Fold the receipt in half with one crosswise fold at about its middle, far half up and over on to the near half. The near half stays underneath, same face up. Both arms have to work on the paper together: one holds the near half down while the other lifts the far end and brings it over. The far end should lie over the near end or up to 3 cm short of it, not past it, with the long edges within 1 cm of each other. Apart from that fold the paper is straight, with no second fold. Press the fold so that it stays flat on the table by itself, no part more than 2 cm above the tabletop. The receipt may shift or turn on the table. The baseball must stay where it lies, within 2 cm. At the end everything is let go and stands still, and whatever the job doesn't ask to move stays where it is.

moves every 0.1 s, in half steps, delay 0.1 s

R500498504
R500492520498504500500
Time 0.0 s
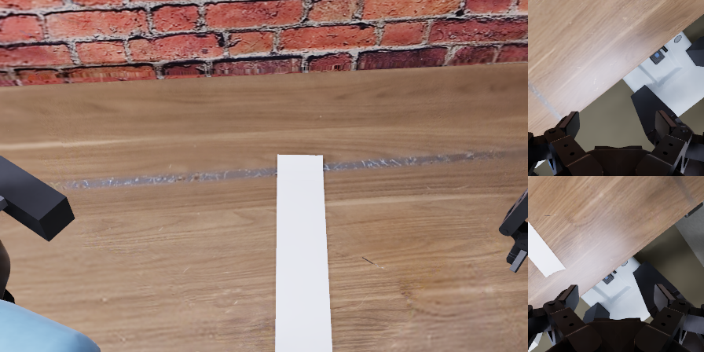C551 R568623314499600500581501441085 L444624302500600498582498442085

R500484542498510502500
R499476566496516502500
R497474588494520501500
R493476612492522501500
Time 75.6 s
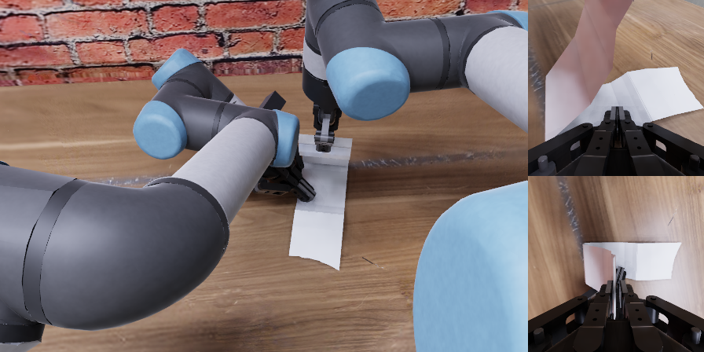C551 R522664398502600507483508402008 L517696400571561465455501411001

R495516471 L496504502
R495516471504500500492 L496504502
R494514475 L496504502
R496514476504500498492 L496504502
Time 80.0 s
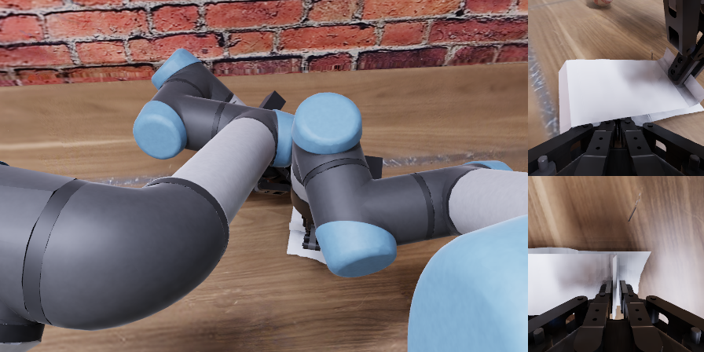C551 R519690378503598519483519403009 L517696400571561465455501411001

R499510494 L496504500
R499508494 L496504500
R499508494 L496504500
R499508494 L496504500
R499508494 L496504500
R498506498 L496504500496500496499
R498502500 L496504502493500489499
L496504502493500489499
R498508498 L496504502493500489499
R498512498 L496504500493500489499
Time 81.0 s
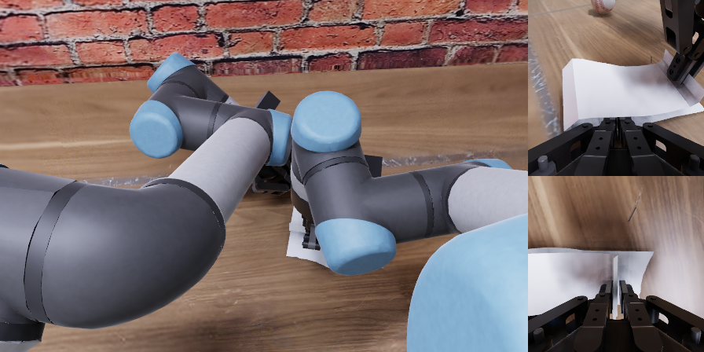C551 R519690378503598518483519403009 L517696400574556463455501411001

R498512498 L496504502495500489499
R498512498 L496504500
R498512498 L498504500
R498514496 L498504500
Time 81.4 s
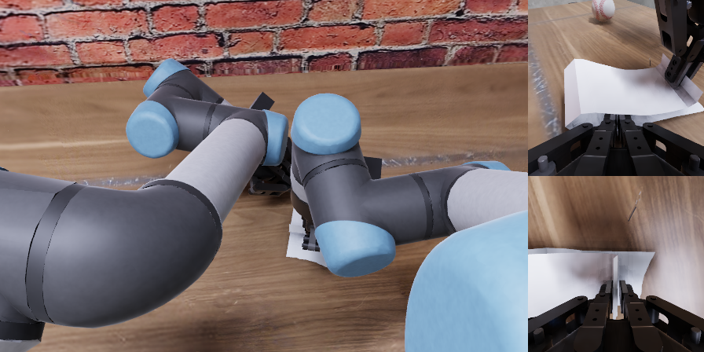C551 R519691378503598518483519403009 L517696401577551462455501411001

R496512496 L498504500
R496512496 L498504500
R498512498 L498504500
R498512498 L498504500
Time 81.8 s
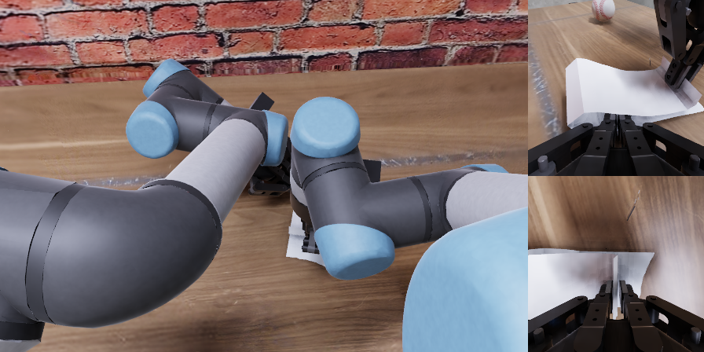C551 R519692378503598518483518403009 L517696401577551462455501411001

R498512498 L498504500
R498512498 L498504500
R498512498 L498504500
R498512498 L498504500
